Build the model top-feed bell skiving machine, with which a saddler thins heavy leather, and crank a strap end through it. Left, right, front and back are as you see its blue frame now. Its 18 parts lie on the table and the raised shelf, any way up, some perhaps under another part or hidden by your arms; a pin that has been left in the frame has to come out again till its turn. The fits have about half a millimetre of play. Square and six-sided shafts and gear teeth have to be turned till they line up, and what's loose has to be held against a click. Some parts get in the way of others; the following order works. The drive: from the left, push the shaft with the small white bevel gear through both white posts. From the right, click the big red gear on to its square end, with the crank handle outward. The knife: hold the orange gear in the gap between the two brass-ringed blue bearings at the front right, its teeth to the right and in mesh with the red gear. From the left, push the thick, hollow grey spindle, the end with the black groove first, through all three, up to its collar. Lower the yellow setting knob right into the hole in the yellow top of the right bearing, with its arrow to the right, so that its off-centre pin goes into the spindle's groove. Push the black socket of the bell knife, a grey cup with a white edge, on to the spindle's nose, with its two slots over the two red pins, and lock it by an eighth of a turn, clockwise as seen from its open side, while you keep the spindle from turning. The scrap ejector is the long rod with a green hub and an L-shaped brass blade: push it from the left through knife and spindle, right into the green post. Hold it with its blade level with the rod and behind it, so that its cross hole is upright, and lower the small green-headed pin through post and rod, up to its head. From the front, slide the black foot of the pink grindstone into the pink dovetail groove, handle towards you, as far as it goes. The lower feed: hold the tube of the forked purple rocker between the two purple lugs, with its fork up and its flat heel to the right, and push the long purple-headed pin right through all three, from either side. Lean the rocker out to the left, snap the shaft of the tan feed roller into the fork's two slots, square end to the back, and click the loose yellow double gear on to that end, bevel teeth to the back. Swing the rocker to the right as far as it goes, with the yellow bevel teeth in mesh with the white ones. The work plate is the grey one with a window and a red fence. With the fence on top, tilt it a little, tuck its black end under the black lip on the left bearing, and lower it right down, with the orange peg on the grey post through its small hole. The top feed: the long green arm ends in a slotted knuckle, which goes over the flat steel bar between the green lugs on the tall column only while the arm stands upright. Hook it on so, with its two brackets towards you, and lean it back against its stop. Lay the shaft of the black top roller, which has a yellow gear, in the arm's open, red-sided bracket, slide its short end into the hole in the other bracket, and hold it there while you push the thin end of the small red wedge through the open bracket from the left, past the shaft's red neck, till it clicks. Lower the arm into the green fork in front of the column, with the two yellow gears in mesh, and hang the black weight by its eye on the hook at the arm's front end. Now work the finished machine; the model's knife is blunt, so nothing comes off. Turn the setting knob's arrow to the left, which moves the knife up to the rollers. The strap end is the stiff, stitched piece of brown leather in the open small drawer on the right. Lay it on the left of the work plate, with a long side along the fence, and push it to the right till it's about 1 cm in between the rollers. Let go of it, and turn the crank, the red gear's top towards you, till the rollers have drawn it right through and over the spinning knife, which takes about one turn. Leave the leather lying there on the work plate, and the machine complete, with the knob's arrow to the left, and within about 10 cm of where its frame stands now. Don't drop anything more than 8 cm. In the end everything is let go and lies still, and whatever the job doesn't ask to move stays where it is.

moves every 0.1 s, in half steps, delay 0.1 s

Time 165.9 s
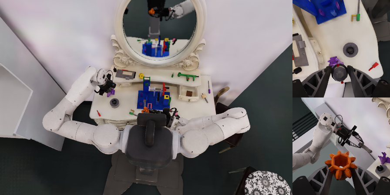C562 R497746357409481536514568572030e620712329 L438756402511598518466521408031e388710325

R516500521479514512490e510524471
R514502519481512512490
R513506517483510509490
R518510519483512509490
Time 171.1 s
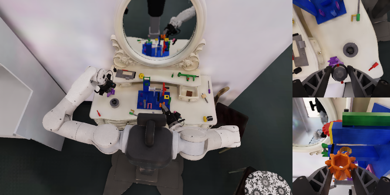C562 R528785387454497589500600503030e618737316 L438756402511598518466521408031e388710325

R499504510
R497504510
R497504510
R497502510
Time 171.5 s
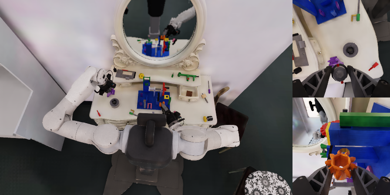C562 R527786389454497589500600503030e617738317 L438756402511598518466521408031e388710325

R499502510
R499504510
R499504510
R499500506
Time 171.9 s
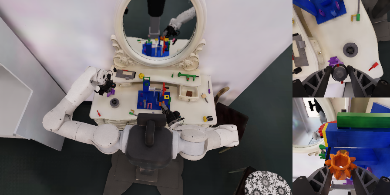C562 R527787390454497589500600503030e617739317 L438756402511598518466521408031e388710325

R498498504
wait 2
R496500504
R497502508
R499502506498500500490
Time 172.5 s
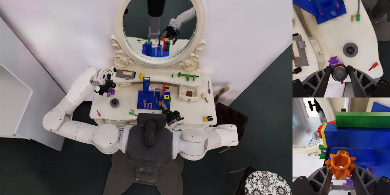C562 R527787391454497589500600503030e616739318 L438756402511598518466521408031e388710325

R499502506
R497502508
R497502508
R498500504
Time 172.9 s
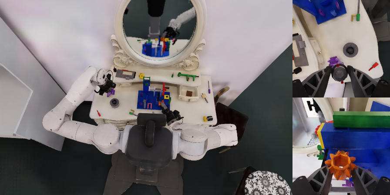C562 R526788393454498589500600502030e616740319 L438756402511598518466521408031e388710325

hold
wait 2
R498498502500502498490
R498498504502504496490
R496498502
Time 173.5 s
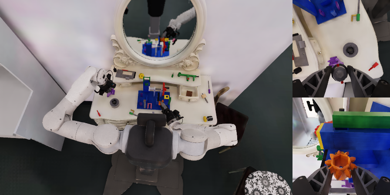C562 R526788393455499589501600502030e616740319 L438756402511598518466521408031e388710325

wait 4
R500500502
R500500504
R500500506
R501500508
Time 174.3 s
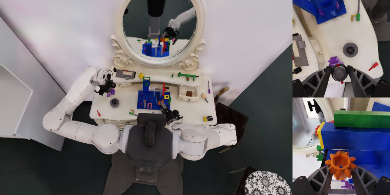C562 R526788393455499589502600502030e615740319 L438756402511598518466521408031e388710325

R501498510
R503498510
R500500500
R500500500500500500490
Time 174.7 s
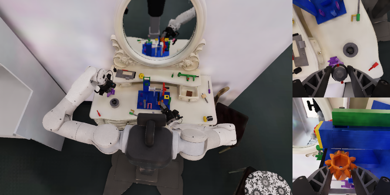C562 R525788393455499589502600502030e615740319 L438756402511598518466521408031e388710325

hold
hold
hold
hold
